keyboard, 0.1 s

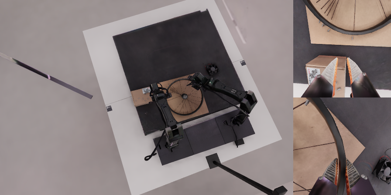R 385 1198 362, -14 92 38, 51 -26 82, 14. L 101 1160 219, 19 96 18, 25 13 -96, 18. Camera 1303, 0 98 19, 100 0 0

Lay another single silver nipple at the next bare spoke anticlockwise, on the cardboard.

R> x4 L> a15 r2 k1 q1 j2
